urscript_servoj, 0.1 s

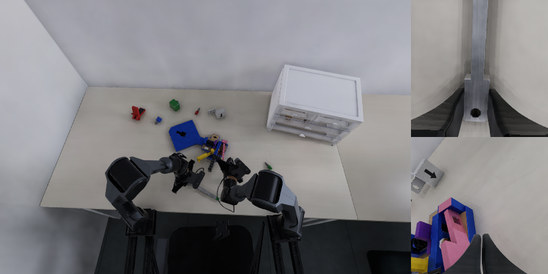R joints 64 115 -36 84 -57 28, 271 -81 52, 86 -6 -50, -41 -67 -62, 0. L joints -45 101 -37 -7 30 82, 177 123 13, -2 -5 -100, -89 45 -1, 20. Camera -93 13 992, 46 2 -89, 3 -100 -1
servoj([1.1150, 2.0078, -0.6245, 1.4654, -0.9915, 0.4962]) # right
rq_move(255) # right
servoj([-0.7875, 1.7626, -0.6540, -0.1156, 0.5274, 1.4261]) # left
rq_move(203) # left

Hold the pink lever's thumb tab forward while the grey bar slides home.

servoj([-0.7491, 1.6810, -0.7152, -0.0952, 0.6727, 1.4292]) # left
rq_move(232) # left
